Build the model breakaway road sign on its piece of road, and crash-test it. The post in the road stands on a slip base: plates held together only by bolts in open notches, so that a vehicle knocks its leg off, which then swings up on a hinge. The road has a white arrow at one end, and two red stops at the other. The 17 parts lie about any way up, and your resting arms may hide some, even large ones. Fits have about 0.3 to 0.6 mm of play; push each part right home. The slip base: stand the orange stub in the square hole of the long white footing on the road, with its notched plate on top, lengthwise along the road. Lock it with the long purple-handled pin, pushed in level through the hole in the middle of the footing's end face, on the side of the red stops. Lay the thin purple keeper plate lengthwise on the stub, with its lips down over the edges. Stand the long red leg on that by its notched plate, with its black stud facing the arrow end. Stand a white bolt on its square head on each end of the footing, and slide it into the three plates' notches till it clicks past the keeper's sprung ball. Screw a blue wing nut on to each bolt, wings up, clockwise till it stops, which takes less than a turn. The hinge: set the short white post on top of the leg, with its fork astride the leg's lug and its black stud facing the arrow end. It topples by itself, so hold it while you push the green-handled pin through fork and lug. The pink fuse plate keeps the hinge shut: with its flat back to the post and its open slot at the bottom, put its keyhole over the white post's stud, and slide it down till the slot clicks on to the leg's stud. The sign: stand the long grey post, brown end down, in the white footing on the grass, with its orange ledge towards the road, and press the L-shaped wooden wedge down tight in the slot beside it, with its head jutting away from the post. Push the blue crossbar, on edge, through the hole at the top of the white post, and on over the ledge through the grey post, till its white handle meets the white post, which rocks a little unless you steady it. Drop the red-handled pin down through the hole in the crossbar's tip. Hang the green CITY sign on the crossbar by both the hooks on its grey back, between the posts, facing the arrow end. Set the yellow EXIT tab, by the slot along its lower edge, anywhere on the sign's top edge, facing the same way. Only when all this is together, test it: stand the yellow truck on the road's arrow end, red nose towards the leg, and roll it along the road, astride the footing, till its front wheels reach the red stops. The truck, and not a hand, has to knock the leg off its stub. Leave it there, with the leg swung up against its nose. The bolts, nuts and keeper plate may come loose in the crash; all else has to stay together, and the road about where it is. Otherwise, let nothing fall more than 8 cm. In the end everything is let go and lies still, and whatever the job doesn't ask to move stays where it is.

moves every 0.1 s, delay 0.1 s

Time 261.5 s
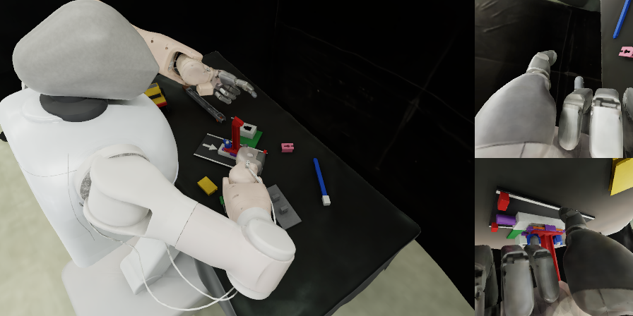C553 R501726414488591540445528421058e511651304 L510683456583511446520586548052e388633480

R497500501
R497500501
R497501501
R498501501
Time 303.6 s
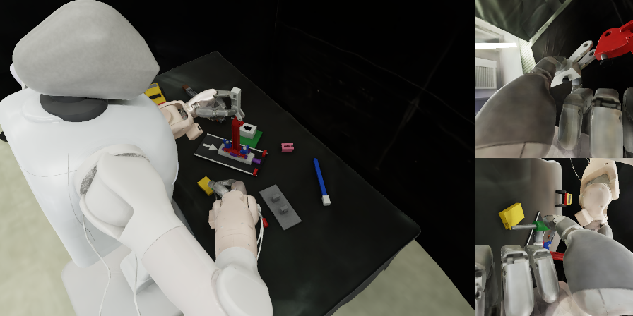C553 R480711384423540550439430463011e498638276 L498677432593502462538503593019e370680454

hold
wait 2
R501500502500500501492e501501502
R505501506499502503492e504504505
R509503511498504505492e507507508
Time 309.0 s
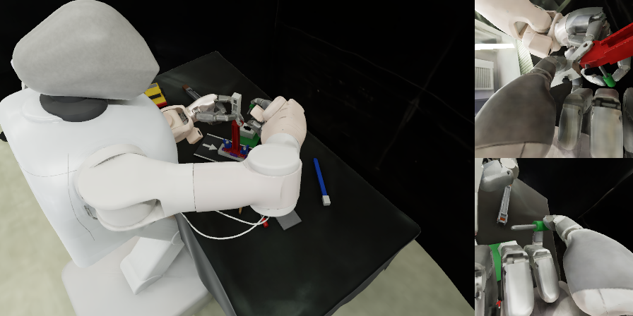C553 R513690451440504580502400507011e517633336 L498683432593504463537504593019e366688441

L500502500
L500502500
hold
Le499502495
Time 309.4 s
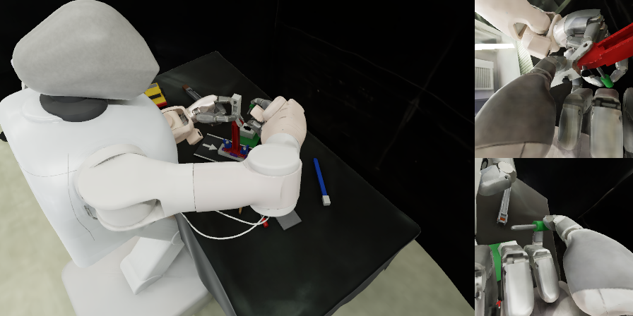C553 R513690451440504580502400507011e517633336 L498684432593504463537504593019e366688440

Le499502495
hold
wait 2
R497501494499501500492e501498494
R491502484499503501492e502496482
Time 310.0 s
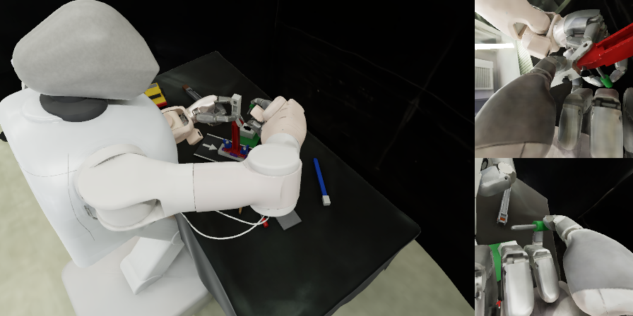C553 R512690450440505580502400507011e518632335 L498684432593504463537505593019e366689439

R491501482500504501492e502497479
R497500491e501499489
hold
hold
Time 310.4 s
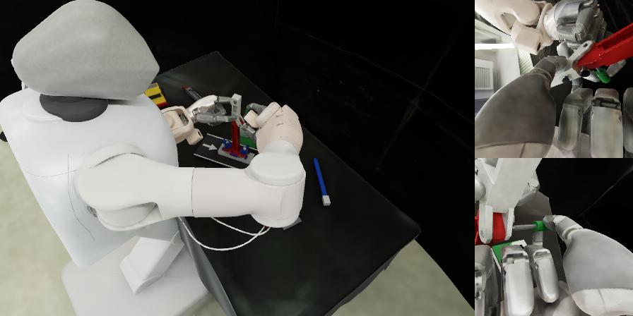C553 R509691445443505582504400508011e518631330 L498684432593504463537505593019e366689439

hold
hold
L500501500
L500501500500499500490
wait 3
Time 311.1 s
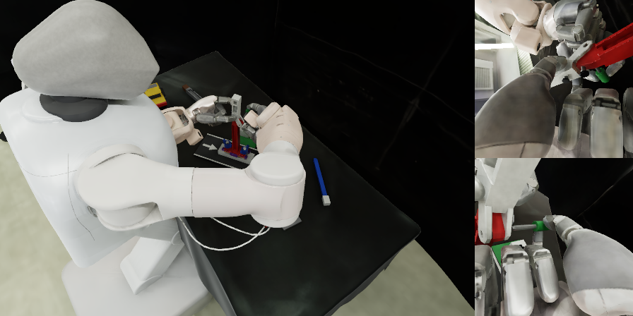C553 R509691445443504582503400508011e518631330 L498684432593504463537504593019e366689439

hold
R499501499
R499503499
R499503499500499501492
R499503499e500491507
R498502500e500490506
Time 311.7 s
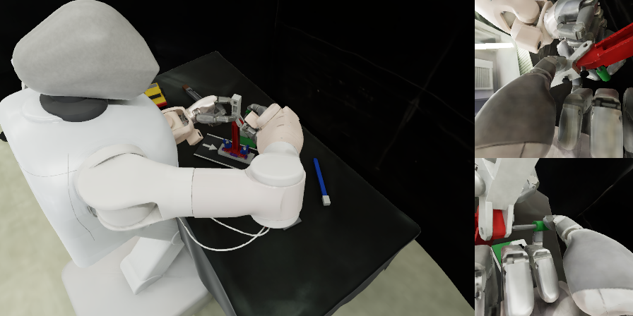C553 R510692445443504582504400508011e518632330 L498684432593504463536504593019e366689439

hold
R499500499
R498500497
R498500497
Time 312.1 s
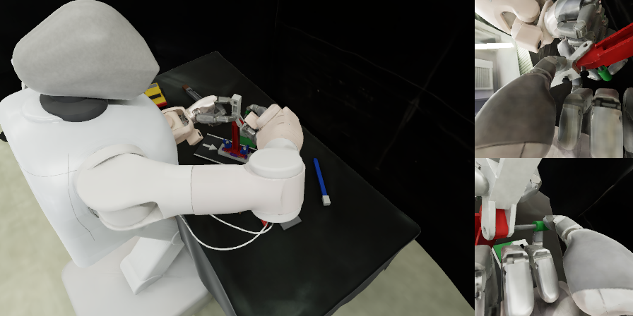C553 R509692445443504582504400508011e518629331 L498684432593504463536504593019e366689439

R499500497e500489503
R499500497e499487504
R498499498
R498500498
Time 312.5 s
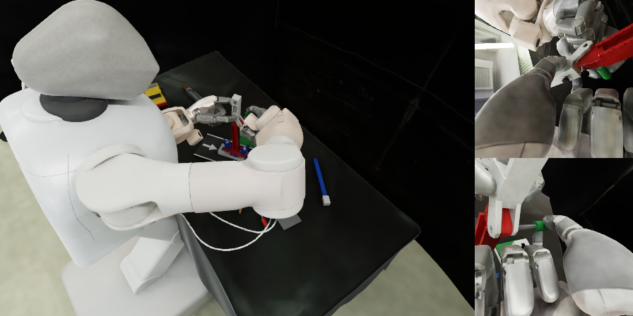C553 R509692443443504582504400508011e518626331 L498684432593504463536504593019e366689439

hold
hold
hold
R499500499
R498500498
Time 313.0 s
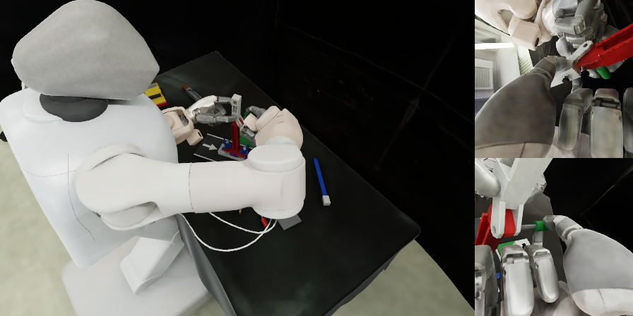C553 R509692443443504582504400508011e518626331 L498684432593504463536504593019e366689439

R498500497
R498500496
R499500496e499489503
R499500497e499487505
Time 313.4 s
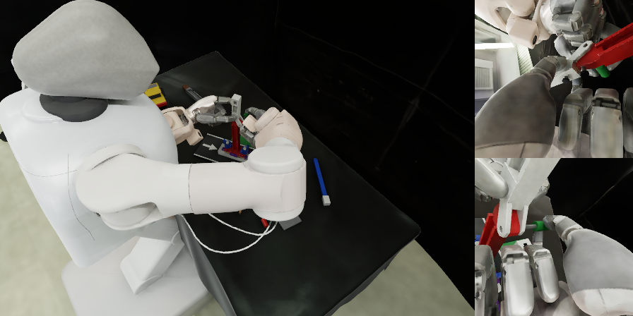C553 R508692442442504582504400508011e518625330 L498684432593504463536504593019e366689439

hold
hold
hold
hold
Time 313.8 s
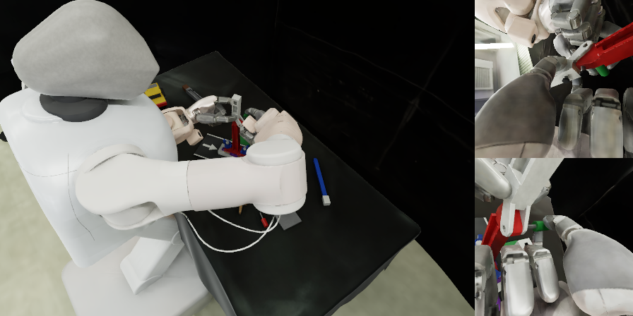C553 R508692441442504582504400508011e518623331 L498684432593504463536504593019e366689439

R499500499
R499500497
R499500497
R499500497
R499500497e499491503
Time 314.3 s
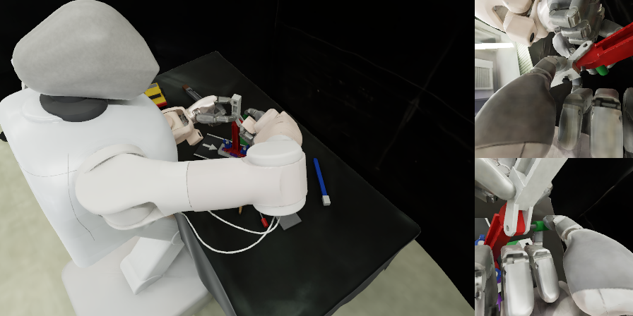C553 R507692440442504582504400508011e518622331 L498684432593504463536504593019e366689439

R499500498e499490505
R499499498
R499500497
R499500498
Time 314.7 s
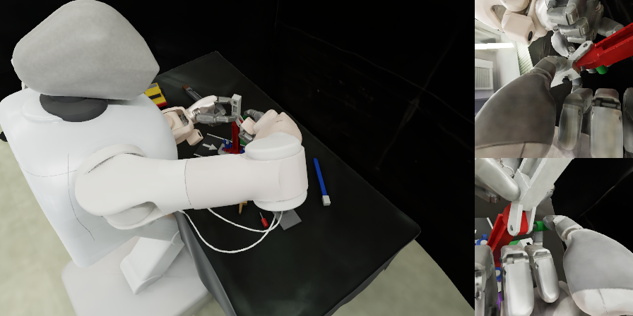C553 R507692439442504582504400508011e518620331 L498684432593504463536504593019e366689439

hold
Re499496503
Re499496503
hold
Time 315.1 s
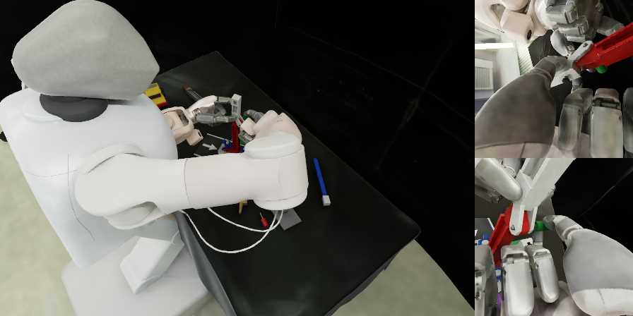C553 R507692439442504582504400508011e517619331 L498684432593504463536504593019e366689439

hold
hold
R500500498
R499500497
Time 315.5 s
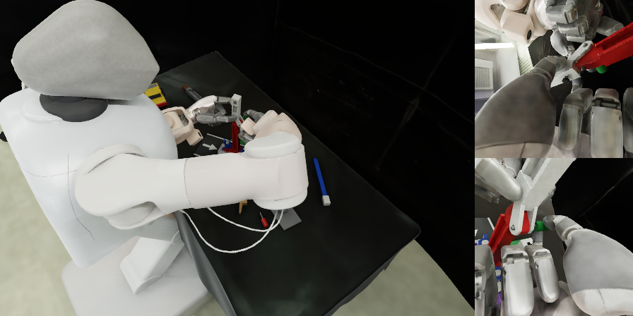C553 R507692439442504582504400508011e517619331 L498684432593504463536504593019e366689439

R499500498
R499500498
R499500497
R499500497e498492503
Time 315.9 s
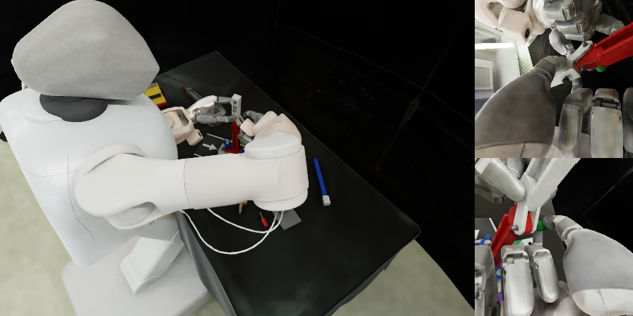C553 R506692438442504582504400508011e517618331 L498684432593504463536504593019e366689439

R499500497e498491504
R499500498
R500500498
hold
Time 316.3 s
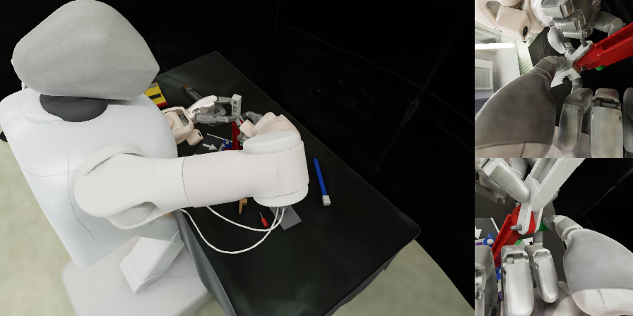C553 R506692437442504582504400508011e517616331 L498684432593504463537504593019e366689439

hold
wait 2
R500500500501500500519
R500500500501500500519
R500500500500500500513
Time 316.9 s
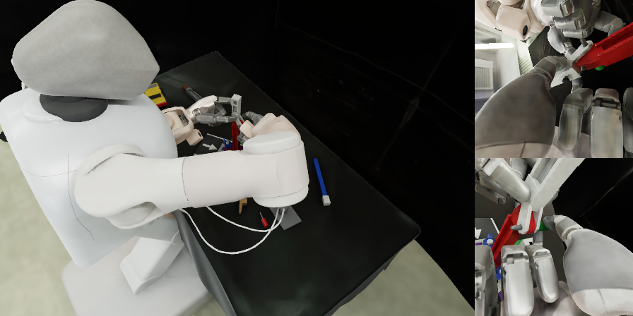C553 R506692436442503582504400507017e517616331 L498684432593504463536504593019e366689439

hold
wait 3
R501500498
R502500497
R503500496
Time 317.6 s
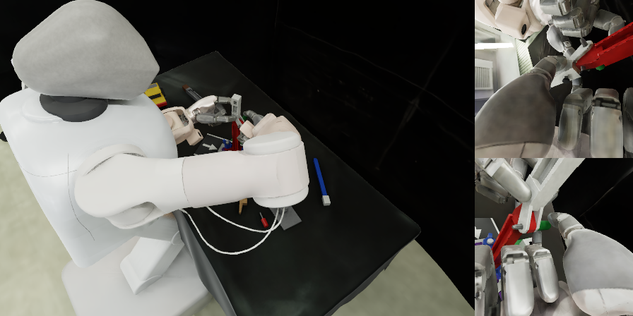C553 R506692436443503582504400507024e517616330 L498684432593504464536505593019e366689439

R503499495
R503499496
R502499497e499493502
R502499497e498492503
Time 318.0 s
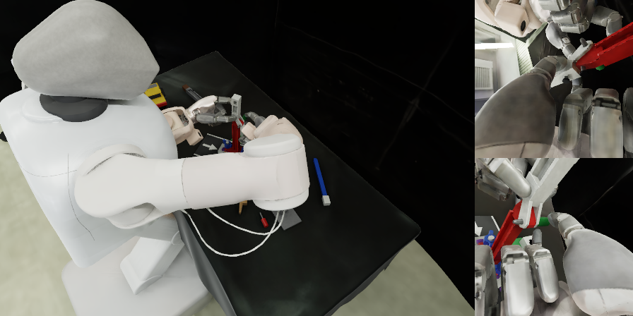C553 R507692434443504582504400507024e517616329 L498684432593504464536505593019e366689439

hold
R501499498
R502499498
R502500497
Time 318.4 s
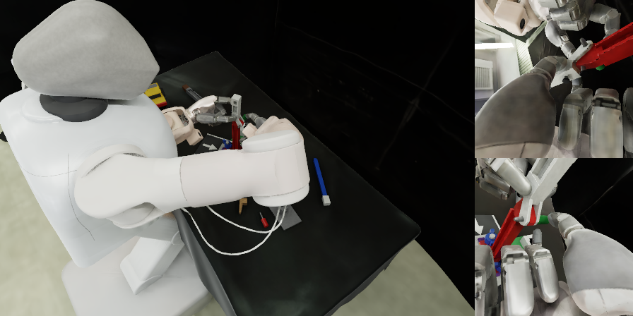C553 R508692433442504582504400507024e517614330 L498684432593504464536504593019e366689439

R502500497
R502499497e499494503
R502499497e498493503
R502499498
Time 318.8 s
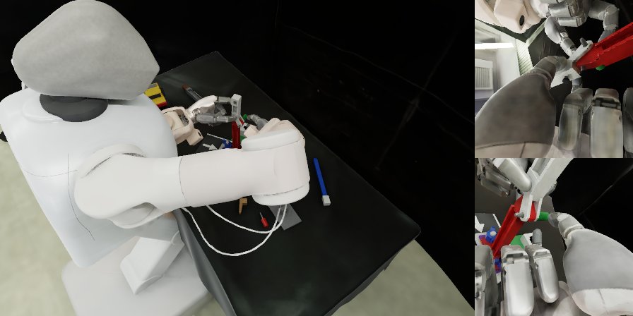C553 R509692432443504582504400507024e516613330 L498684432593504464536504593019e366689439

R502499498
R502499498
R501499498
hold
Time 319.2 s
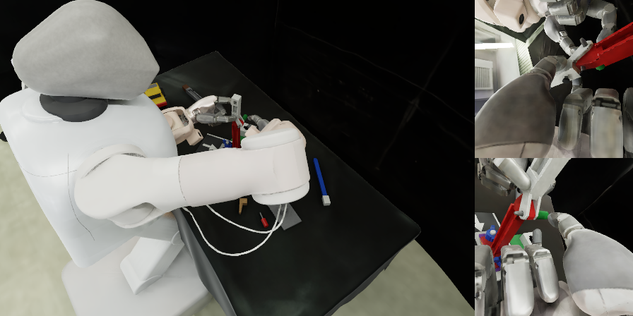C553 R510692431443504582504400507024e516612329 L498684432593504464536504593019e366689439

hold
hold
hold
L500500500500500500524
L500500500500500500524
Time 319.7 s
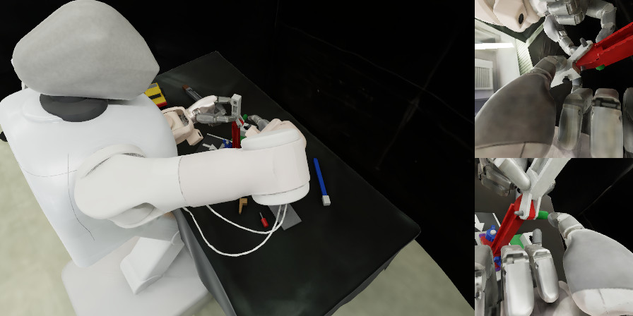C553 R510692431443503582504400507024e516612329 L498684432593504464536504593020e366689439

L500500500500500500516
hold
hold
hold
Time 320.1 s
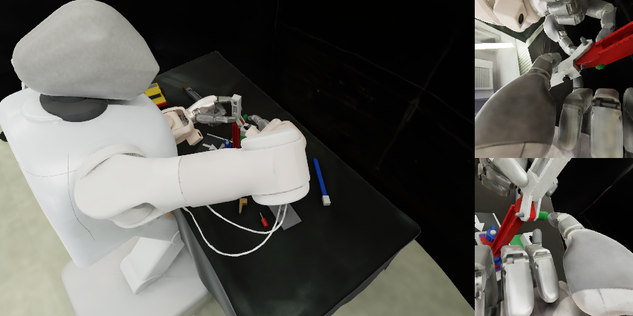C553 R510692431443503582504400507024e516612329 L498684432593504464536504593037e366689439

hold
L498500501
L496500502
L495500502
L495500502
L496500502
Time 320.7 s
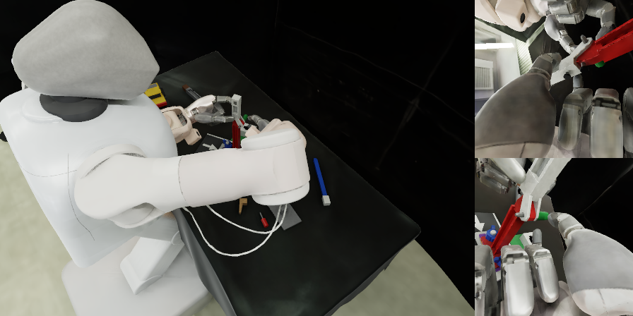C553 R510692431443503582504400507024e516612329 L496684432593504463536504593037e364689439

L496500502e495501494
L496500502e495502493
L498500501
L498500501
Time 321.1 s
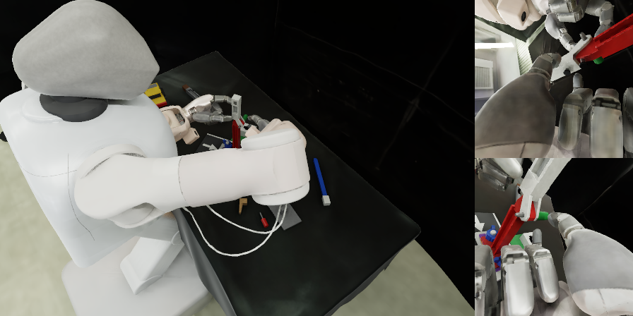C553 R510692431442503582504400507024e516612329 L495684433593504463536505593037e362689438

L497500501
L497500502
L497500502
L496500501
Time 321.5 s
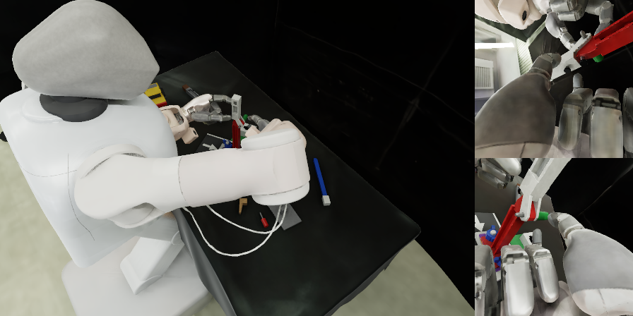C553 R510692431442503582504400507025e516612329 L494684433593504463536504593037e361688438

L496500501
L497500502
L497500502
L496500502e496500496
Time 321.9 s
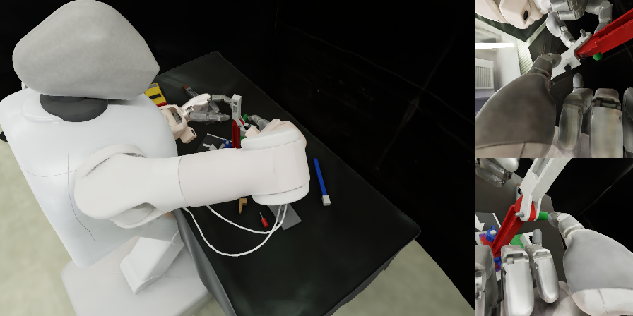C553 R510692431442503582504400507024e516612329 L492684434593504463537504593037e360688438

L498500502e497501495
hold
hold
hold
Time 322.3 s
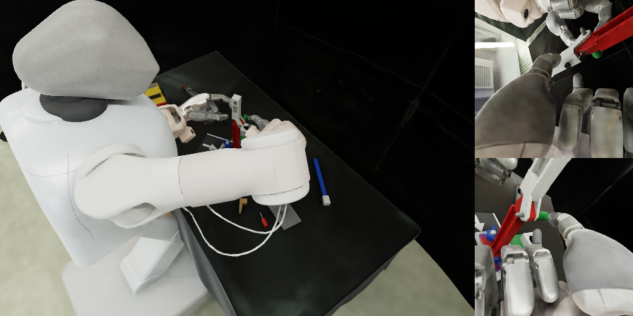C553 R510692431442503582504400507025e516612329 L491684434593504463536505593037e359688437

hold
R501503500499499498500e500500502
R504513498496499494500e500501505
R507525495493498489500e500502508
R511534492490496484500e500503512
R517539490488495479500e499504515
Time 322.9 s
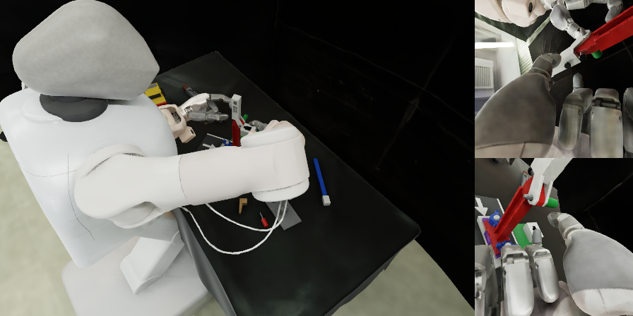C553 R512699429441517579491401515025e516613332 L491684434593504463536504593037e359688437

R522541490488494475500e499505518
R527541490488493472500e498506520
R532537492489491470500e497507521
R535532495491490467500e496508523
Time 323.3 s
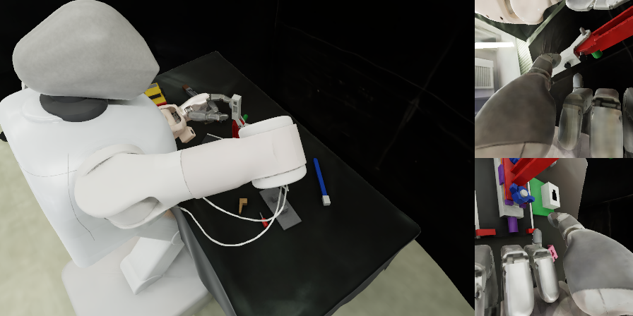C553 R522717424448553567452417529025e515615339 L492684434593504463536504593037e359688437

R535523500493489467500e495508522
R534515506495487467500e495508521
R530507511497486468500e494508521
R524501516499486471500e494508519
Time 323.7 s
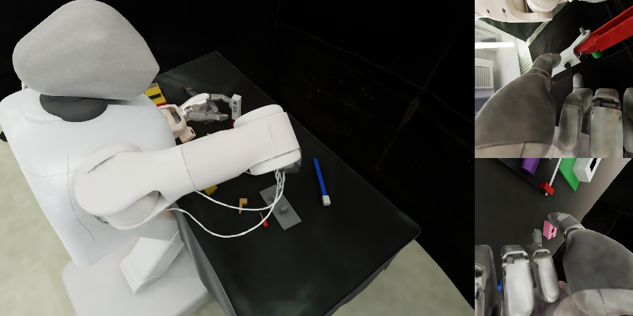C553 R538726425472580553414454523025e514619348 L492684434593504463536504593037e359688437

R518497520501486474500e494508517
R512495520502487477500e494507515
R507494518502489482500e495506512
R503494514502492487500e496504508
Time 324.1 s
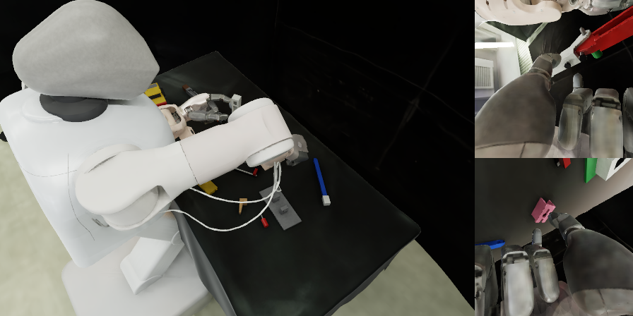C553 R545725432493586550401490504025e511622355 L492684434593504463536504593037e359688437

R501496509501495492500e498502505
R500498504e499501502
hold
hold
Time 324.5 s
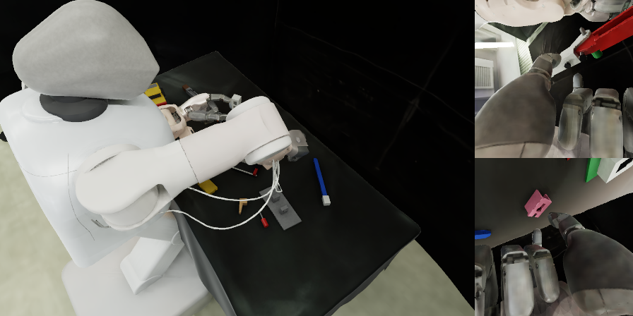C553 R545723435498586550400499497025e510623357 L492684434593504463536504593037e359688437

hold
hold
R500505504501500500533
R500510506501500500533
R498513507500500500517
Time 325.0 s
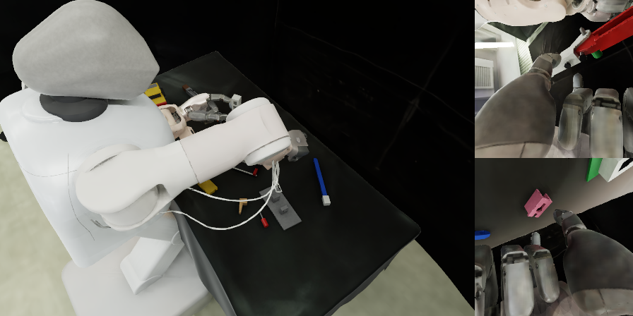C553 R545725436499586551400500498048e510624358 L492684434593504463536504593037e359688437

R498512507
R498512507
R499511506
R499510506
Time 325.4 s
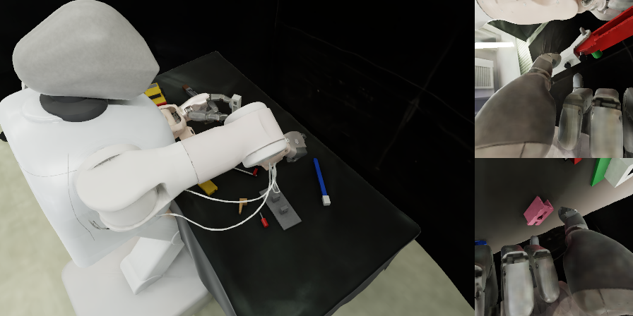C553 R545730439499586551400500498057e509629360 L492684434593504463536504593037e359688437

R499507504
R499507503
R499507504
R498507504
